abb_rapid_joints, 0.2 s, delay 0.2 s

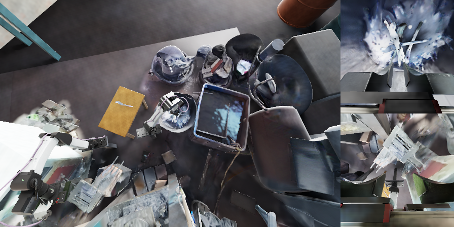R joints -10 85 111 -87 -4 -9, 276 -273 589, 48 -1 -88, -1 -100 0, 87. L joints 118 136 50 9 -7 -25, -148 500 93, -20 14 -97, 59 81 -1, 31. Camera 221 358 1477, -26 7 -96, 24 97 1
T_ROB_R: MoveAbsJ [-10.2,85.5,111.1,-87.4,-4.5,-8.8], vmax, fine, tool0;
T_ROB_R: g_MoveTo 87.0;
T_ROB_L: MoveAbsJ [118.2,136.3,49.7,9.2,-6.7,-25.3], vmax, fine, tool0;
T_ROB_L: g_MoveTo 30.7;

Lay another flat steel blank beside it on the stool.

T_ROB_L: MoveAbsJ [117.7,143.3,51.0,14.8,-7.8,-29.6], vmax, fine, tool0;
